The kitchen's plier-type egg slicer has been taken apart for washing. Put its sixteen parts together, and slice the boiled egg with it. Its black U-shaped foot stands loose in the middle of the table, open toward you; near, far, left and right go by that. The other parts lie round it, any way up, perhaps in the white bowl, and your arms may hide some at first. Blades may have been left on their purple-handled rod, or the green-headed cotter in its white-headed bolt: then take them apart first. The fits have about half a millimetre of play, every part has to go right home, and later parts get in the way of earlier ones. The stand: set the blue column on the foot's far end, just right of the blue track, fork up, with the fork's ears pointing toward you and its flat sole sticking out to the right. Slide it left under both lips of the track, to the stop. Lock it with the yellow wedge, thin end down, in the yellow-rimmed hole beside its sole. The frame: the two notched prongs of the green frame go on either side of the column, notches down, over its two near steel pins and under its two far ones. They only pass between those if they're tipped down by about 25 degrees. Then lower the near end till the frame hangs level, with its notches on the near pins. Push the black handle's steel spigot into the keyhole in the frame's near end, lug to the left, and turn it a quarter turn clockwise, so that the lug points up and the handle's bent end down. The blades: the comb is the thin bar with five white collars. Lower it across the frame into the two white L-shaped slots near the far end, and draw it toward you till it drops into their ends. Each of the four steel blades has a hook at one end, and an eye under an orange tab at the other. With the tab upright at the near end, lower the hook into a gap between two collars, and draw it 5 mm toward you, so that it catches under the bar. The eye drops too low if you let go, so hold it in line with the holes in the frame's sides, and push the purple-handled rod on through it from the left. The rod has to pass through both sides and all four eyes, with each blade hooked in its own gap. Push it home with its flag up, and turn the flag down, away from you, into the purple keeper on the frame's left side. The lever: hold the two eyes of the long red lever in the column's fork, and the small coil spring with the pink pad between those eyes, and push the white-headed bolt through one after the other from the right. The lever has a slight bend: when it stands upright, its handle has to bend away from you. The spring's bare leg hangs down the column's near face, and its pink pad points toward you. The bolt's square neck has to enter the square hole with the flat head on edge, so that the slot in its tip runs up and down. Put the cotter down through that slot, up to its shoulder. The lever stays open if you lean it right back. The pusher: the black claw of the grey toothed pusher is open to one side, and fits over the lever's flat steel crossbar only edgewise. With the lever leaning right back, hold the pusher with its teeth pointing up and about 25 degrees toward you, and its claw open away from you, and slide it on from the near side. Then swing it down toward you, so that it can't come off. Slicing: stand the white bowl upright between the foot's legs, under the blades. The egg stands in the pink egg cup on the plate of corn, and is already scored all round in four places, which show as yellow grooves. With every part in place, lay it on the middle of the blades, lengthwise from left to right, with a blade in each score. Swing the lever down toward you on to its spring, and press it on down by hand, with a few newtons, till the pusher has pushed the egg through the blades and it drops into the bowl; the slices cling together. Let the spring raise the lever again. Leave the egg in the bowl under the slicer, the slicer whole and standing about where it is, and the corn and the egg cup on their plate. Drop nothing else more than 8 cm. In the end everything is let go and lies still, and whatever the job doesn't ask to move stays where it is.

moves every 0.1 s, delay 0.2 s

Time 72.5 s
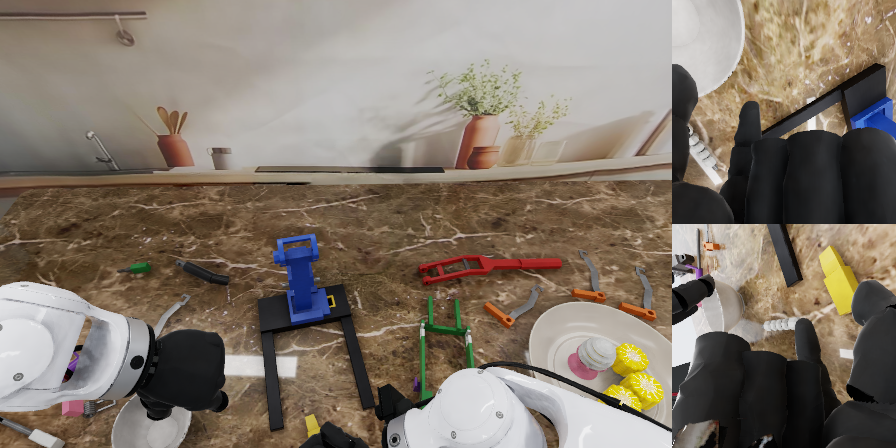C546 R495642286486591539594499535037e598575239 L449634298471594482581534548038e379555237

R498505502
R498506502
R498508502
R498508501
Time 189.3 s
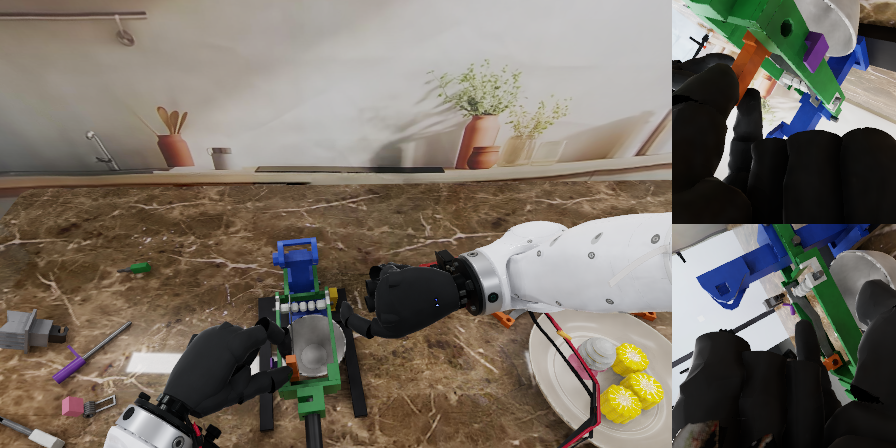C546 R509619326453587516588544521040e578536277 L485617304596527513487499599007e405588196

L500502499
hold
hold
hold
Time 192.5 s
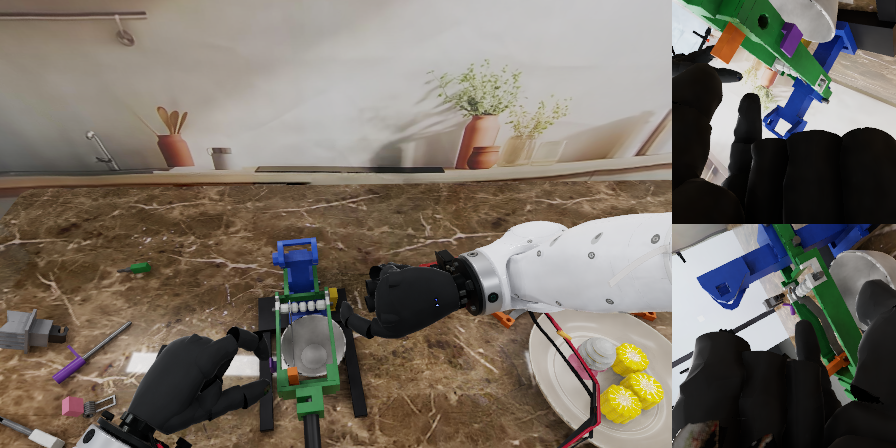C546 R509619326453587516588544521040e578536277 L477614300596526514488491599021e399583193

L499499501
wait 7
R498496497496504501500 L485501502498496502500
R496493495493508502500 L471502503496492504500
R495491493492509503500 L464502503496491505500
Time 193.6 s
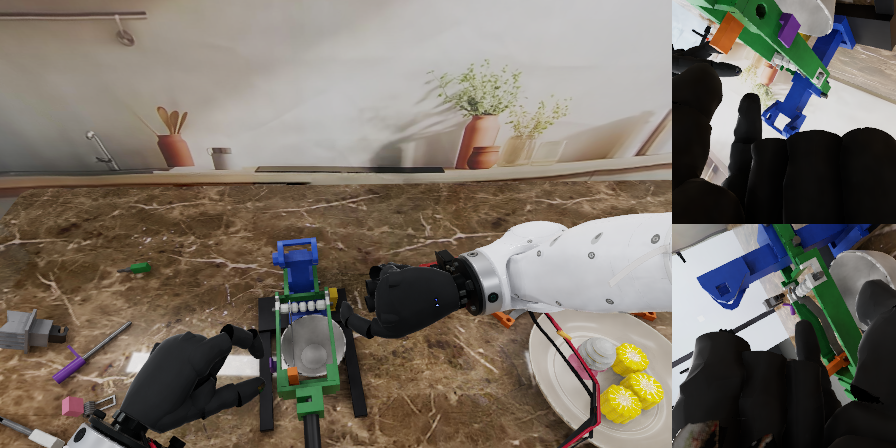C546 R509619326453587516588544519040e578535277 L475614300595527515487491599021e398582192

R496493495495505502500 L477501501498494504500
R496493495495505502500 L476502502498494504500
R495492496493508502500 L470502503496492504500
R494491493492509503500e515494493 L464503504496490505500
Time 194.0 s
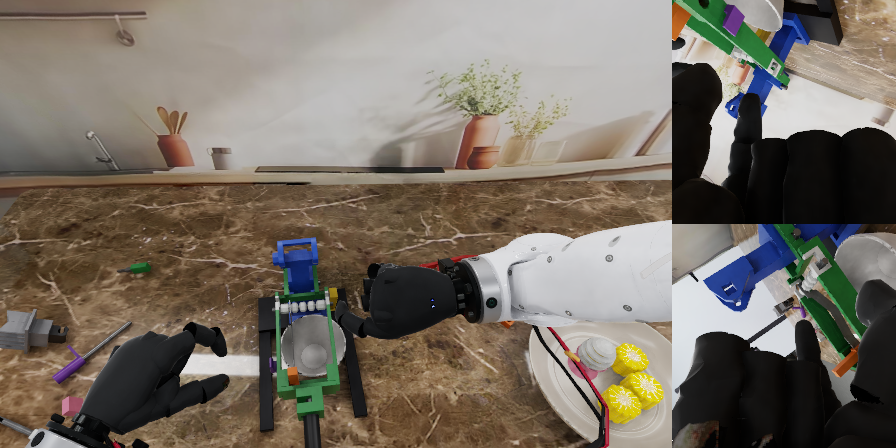C546 R508617324452587513588548506040e582532276 L463615302591533524477495597021e395578189

R496493495495505502500e512498494 L477501502498494504500
R496493495495505502500 L477503502497494504506
R495492495493508502500 L470505503496492504506
R494491493491509503500 L465506503496491505500
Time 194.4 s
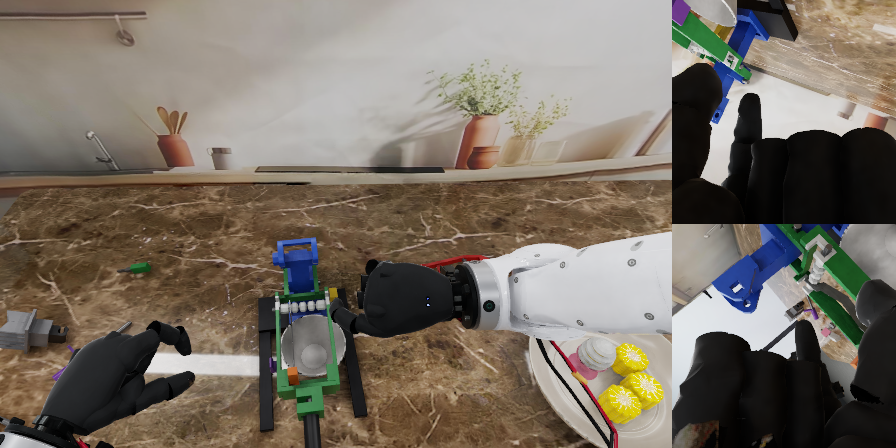C546 R506614322451587510586550493040e586530274 L452616303586540531467498594022e393575186

R495493495494505502500 L477504502497494504500
R495494495495505502500 L477505502497494504500
R495493495494508503500 L471508503497492504500
R494493493492509503500 L465510504496491505500
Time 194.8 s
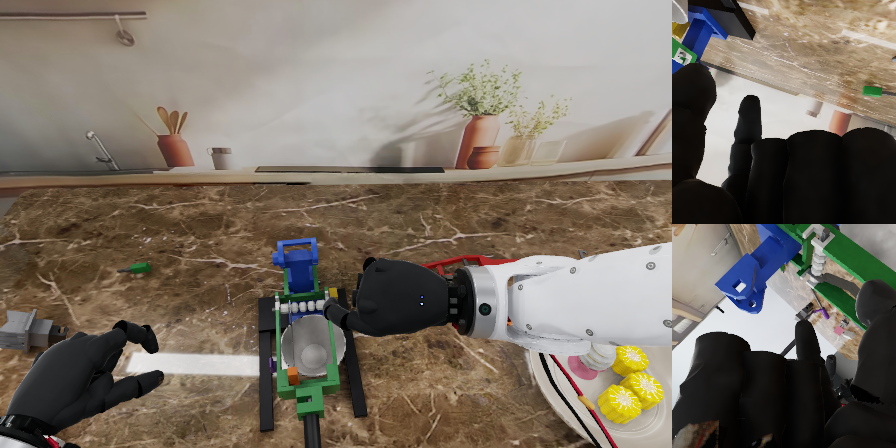C546 R505612320449586506584551479040e589528273 L440618304580547538457500590025e391572184

R496494495495505502500 L476507502497494503500
R496494495495505502500 L477508502498494503500
R496495495493508502500 L471512503497492505500
R494494492492508503500 L465515503496490505500
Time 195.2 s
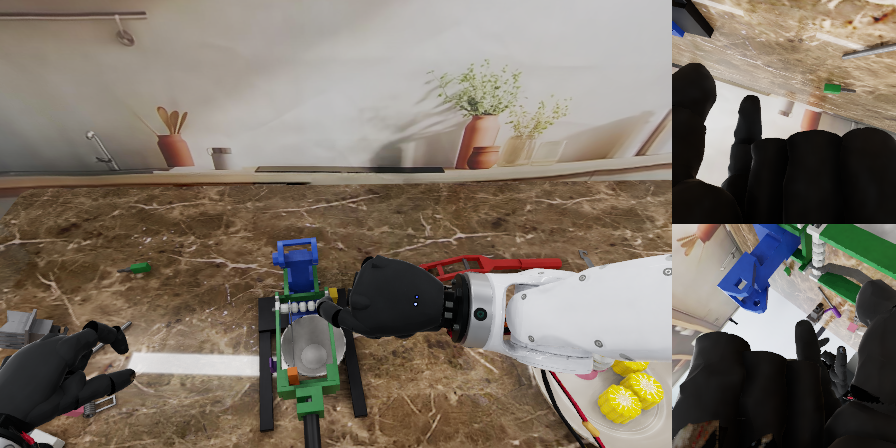C546 R503610318447585504579551466040e591527271 L429621306573553544448502585025e391571184

R495495495495505502500 L477509503497494503500
R495496496495506502500 L478510503497494503500
R495495495493508502500 L472513504497492504500
R494495492492508503500 L466516504496491505500
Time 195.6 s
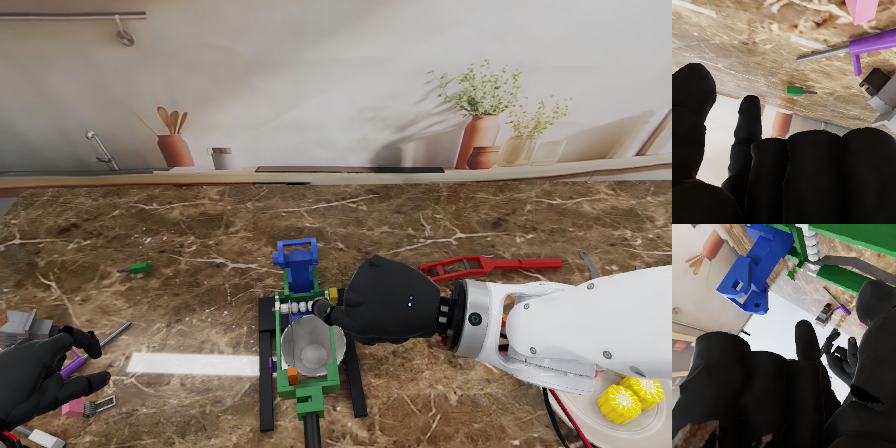C546 R502609316445584502574549454040e594527269 L419626307565559548439502579025e391572184

R495496495495505502500 L478511502497494504500
R496497495495505502500 L478511503498494504500
R495498495493508502500 L473515503497493504500
R494498493492509503500 L469519503496492504500
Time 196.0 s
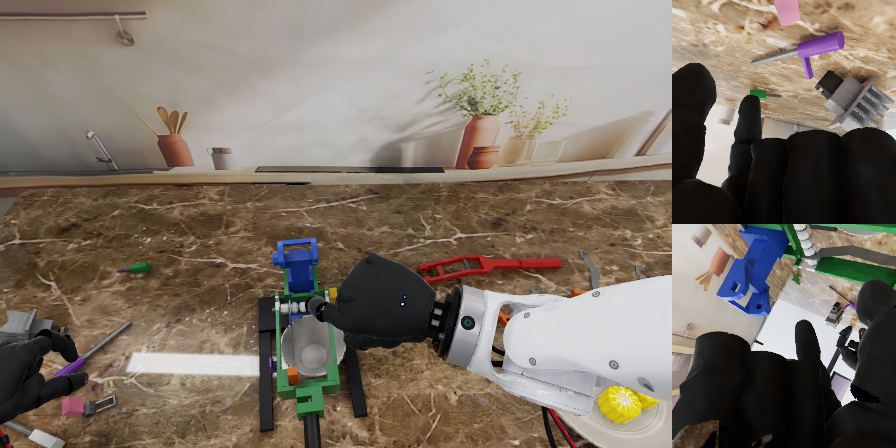C546 R500607314443582500567546442040e595527268 L408631308556564552431502573025e391573185

R495498493495505502500 L480513502497495503500
R496500494495505502500 L480514502497494503500
R495500494493508502500 L474517503497493504500
R494500493492508503500 L472518503496492504500
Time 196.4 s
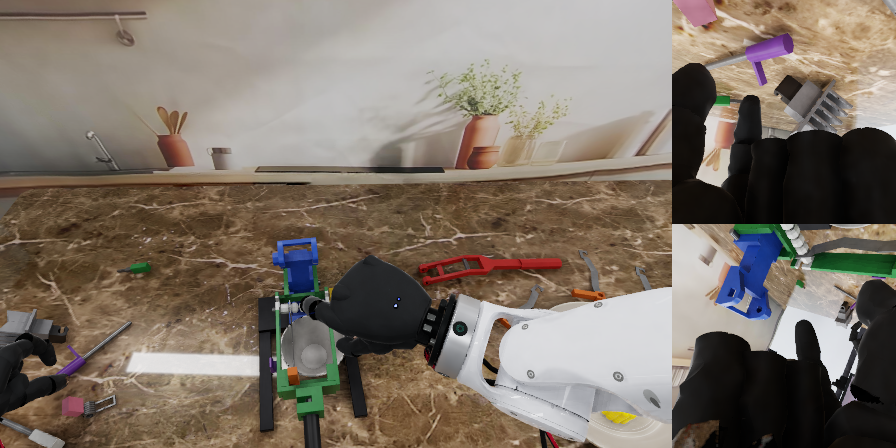C546 R498607312441580499560543432040e596528267 L397637309548569554425501566025e392575188

R495499494494505502500 L480513502497494503500
R495501493492508502500 L493507501
R493501490489512504500 L500503500
R490502487487513505500 L501501499
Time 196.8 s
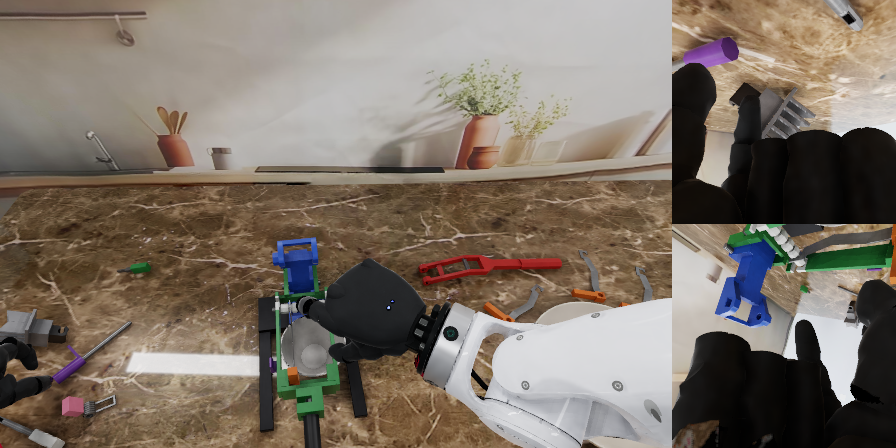C546 R497607311438579497550537422040e597529267 L388642310540574555419500559025e393577191

R490503487487513504500
R491503488488512504500
R491503489490510504500
R492503491492508503500
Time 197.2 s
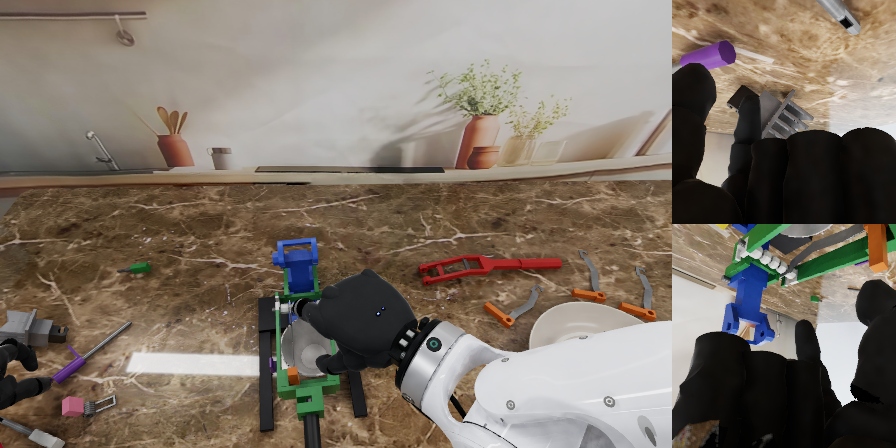C546 R494608307433575497532524408040e597534267 L388642310540574555419500559025e393577191

R493503492493507502500
R494503493493507502500
R493503493493507503500
R494502493494506503500
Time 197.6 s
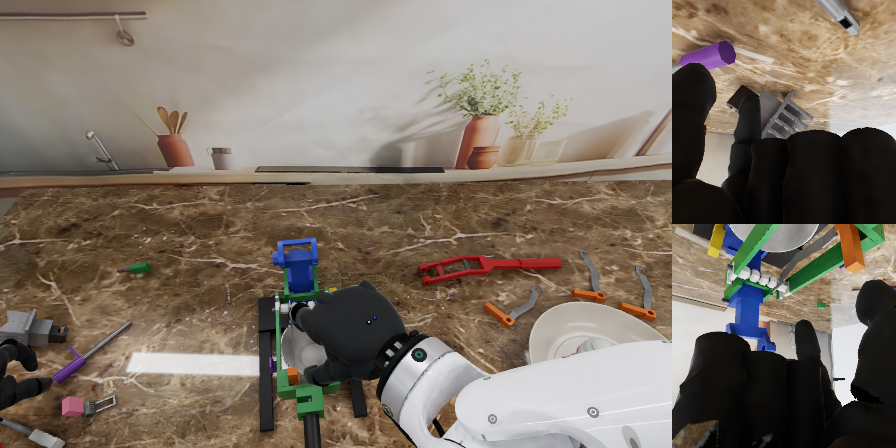C546 R492609304430572497519514403040e596538267 L388642310540574555419500559025e393577191

R496501495496503501500
R497500498
hold
hold
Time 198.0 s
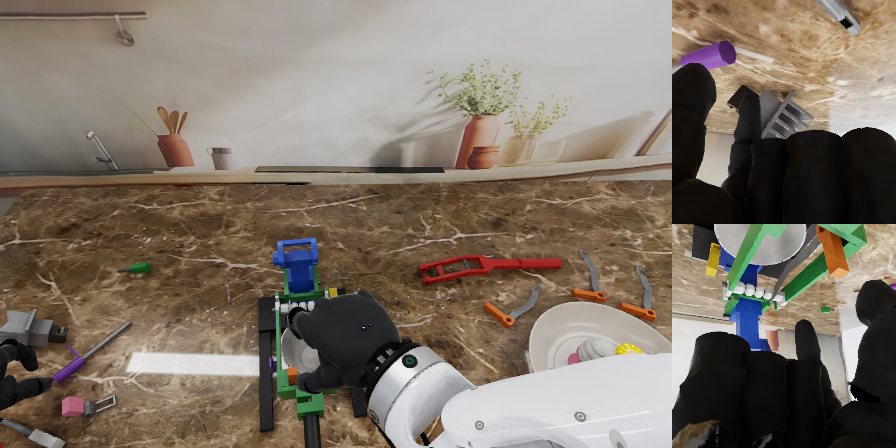C546 R490610302429570497512508401041e595542266 L388642310540574555419500559025e393577191

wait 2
L502506501
L503510502
L503511502499501499500
L502508502
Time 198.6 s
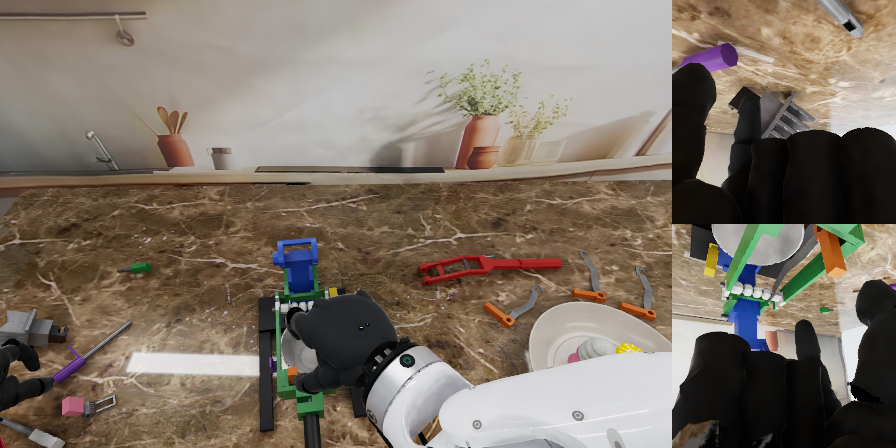C546 R490610302429570497512508401041e595542267 L389644310539574555419500559025e393578191

L501507501
L502508501
L502508502
L501507502
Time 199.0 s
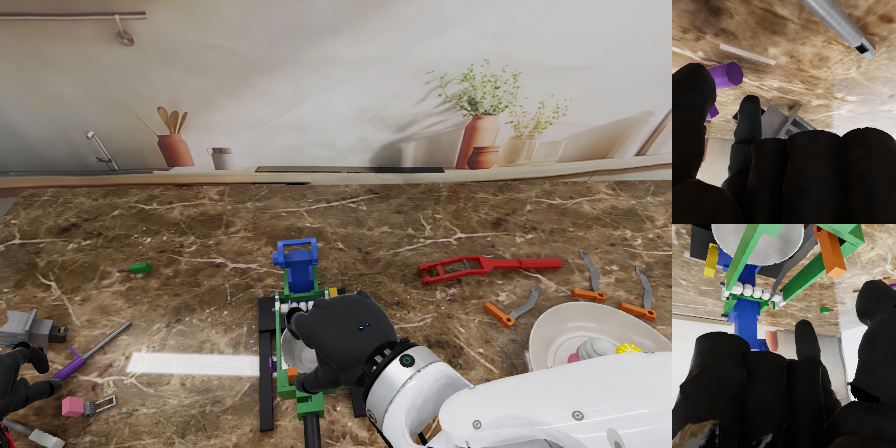C546 R490610302429570497512508401041e595542267 L390647311541574554420501559025e394579193

L500503501
hold
hold
hold
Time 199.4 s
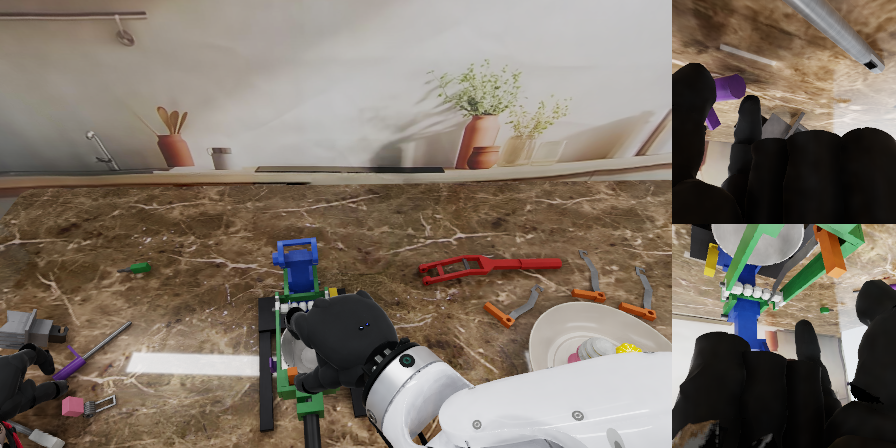C546 R490610302429570497512507401041e595542267 L390649311541574554420501559025e395580194

L500502501499500500500
L500504502
L500506502
L501506501
L501504501
hold
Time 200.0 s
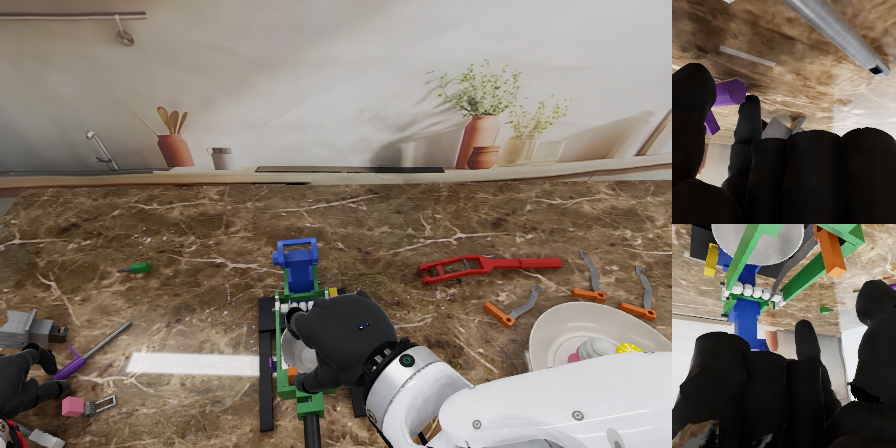C546 R490610302429570497512508401041e595542267 L391650312541574553420501559025e396581194

hold
hold
hold
L502499502500501500491
L503498504500501500491
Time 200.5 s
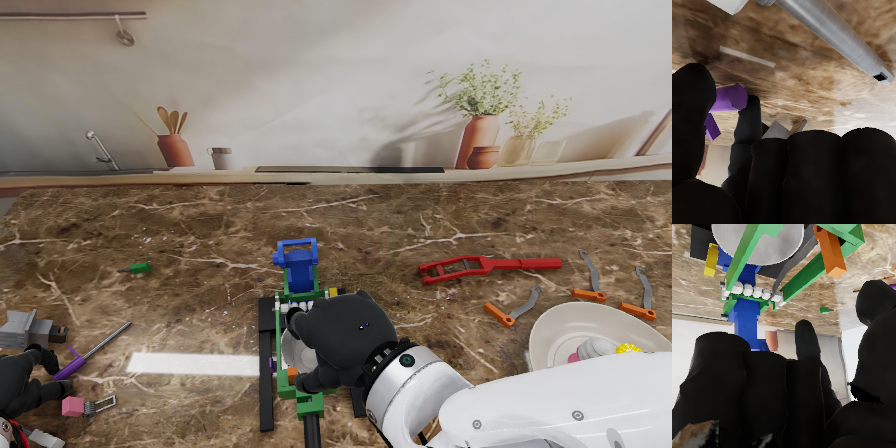C546 R490610302429570497512508401041e595542267 L391651312541574553420501559025e396581195

L503499504500500500479
L501499503500500500483
L501500501500500500490
L500500500500500500490
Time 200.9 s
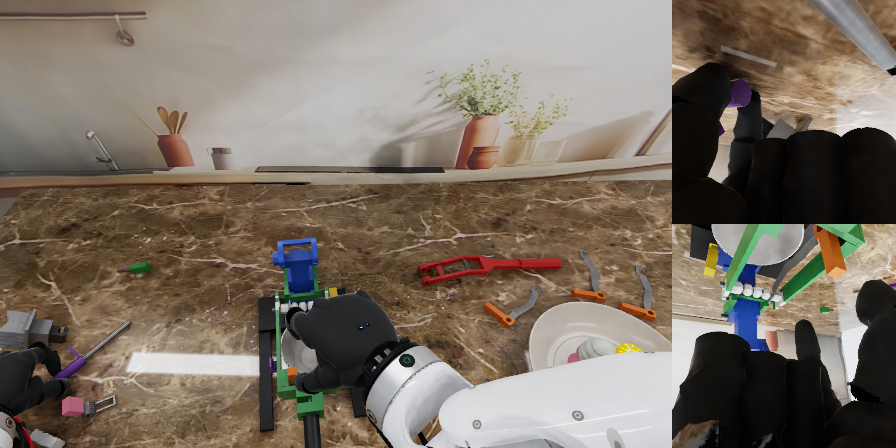C546 R490610302429570497512508401041e595542266 L392650313541574553420501560014e396582196

L500500500500500500490
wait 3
Re507512491
Re512523483
R502501500e513529478
R501501499e511529477
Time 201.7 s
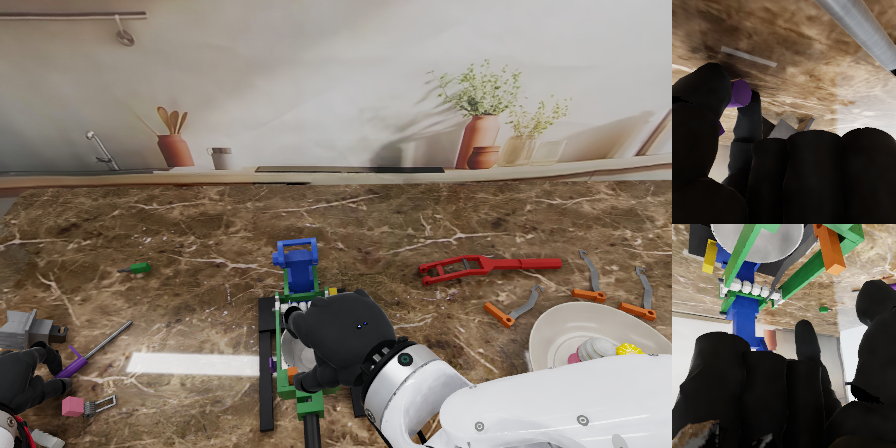C546 R490610302429570497513508401041e596545265 L392651313541574553420501560014e396582196

R501501499e509529476
R500501498e507529475
R501501498e505529475
R500502498e503528474
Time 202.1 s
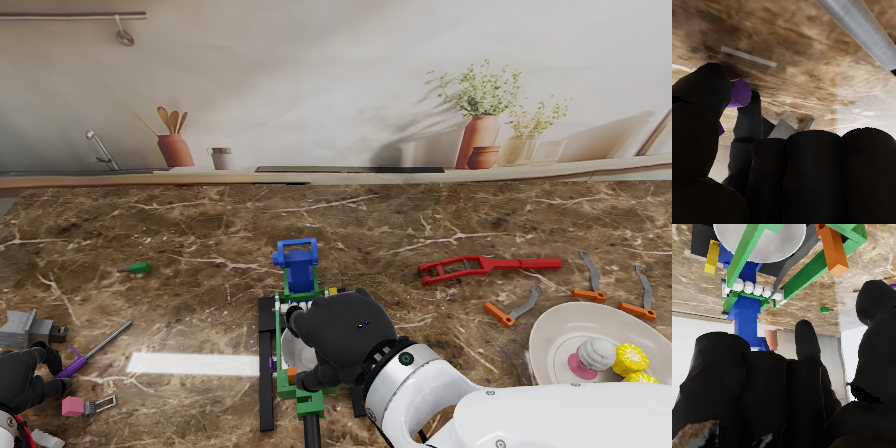C546 R490610303429571497513508401041e600556256 L392651313541574553420501560014e396582196

R500502498e501528473
R501501499e499527473
Re497526472
Re494526472
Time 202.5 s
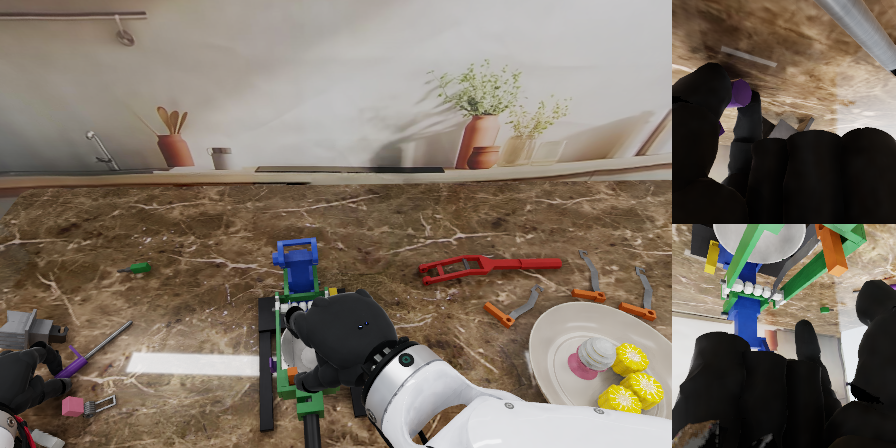C546 R490610303429571497513508401041e601567246 L392651313541574553420501560014e396582196

R500501498e492525472
R500501498e490524471
R500501498
hold
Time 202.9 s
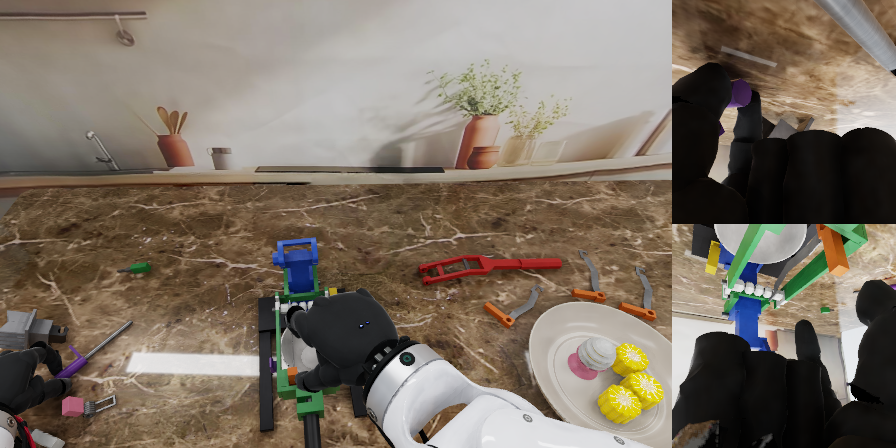C546 R490610303429571497513508401041e599576236 L392651313541574553420501560014e396582196

hold
hold
hold
hold
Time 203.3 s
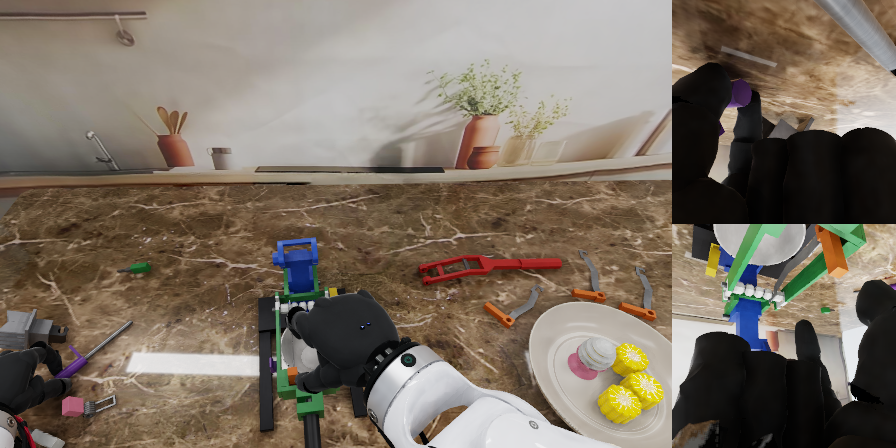C546 R490610302429570497512508401041e597579232 L392651313541574553420501560014e396581195

hold
L500485500
L501470500
L513463498505507503491
L525467494509513504491
L532475488510514504491
L532477489510514505491
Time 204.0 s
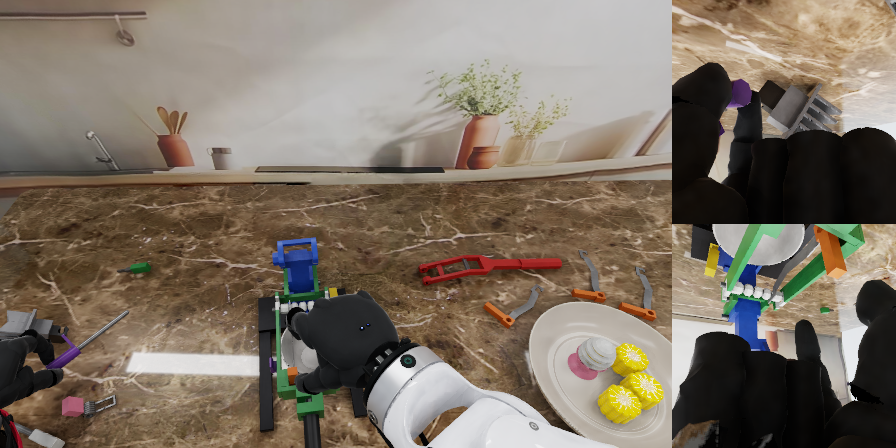C546 R490610302429570497512508401041e597579232 L395640313543573554424497565014e393577192

L533482489510515505491
L532484489510515505491
L520492491505509503491
L521493492505509503491
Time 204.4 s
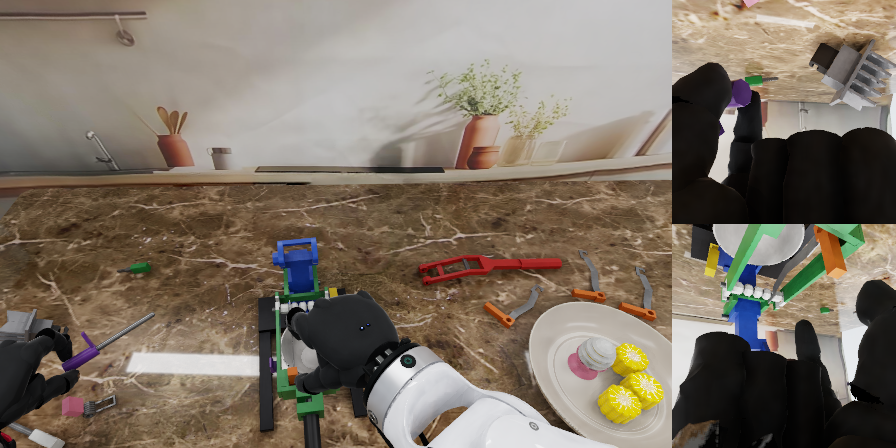C546 R490610302429570497512508401041e597579232 L408631309549568555440481577014e391573186

L528490492509513505491
L534493489510515505491
L533497488509515504491
L532501488509515505491
